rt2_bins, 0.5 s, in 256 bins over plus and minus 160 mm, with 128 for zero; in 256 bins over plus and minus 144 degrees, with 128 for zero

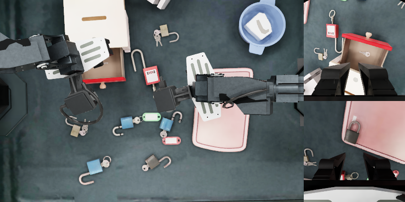R 18 -98 59, 6 3 -100, -97 -25 -6, 39. L 78 148 119, 2 -30 -95, -28 91 -29, 16. Camera -2 16 869, -2 0 -100, -1 -100 0

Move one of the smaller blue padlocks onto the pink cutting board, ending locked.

0 79 170 125 107 127 159 73 111 99 167 129 148 172 180
